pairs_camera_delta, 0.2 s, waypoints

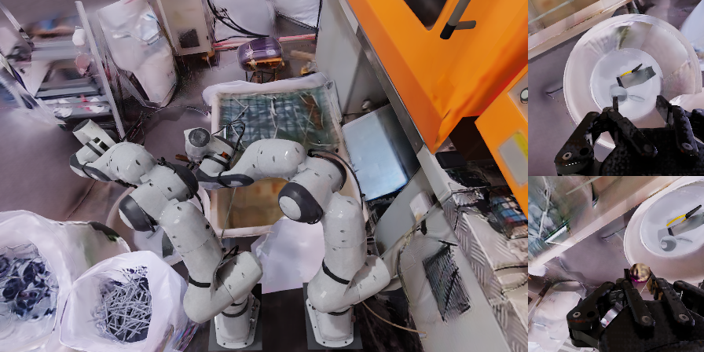R -301 -62 1226, -27 19 94, -47 83 -30, 27. L -556 24 1245, 27 60 75, -33 79 -51, 59. Camera 1520, -3 -55 -83

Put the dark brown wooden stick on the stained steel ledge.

R: position x=+87 y=-90 z=-47 rotation rx=+5.0 ry=+9.4 rz=+3.9 grip=-27 | L: position x=+0 y=+0 z=+0
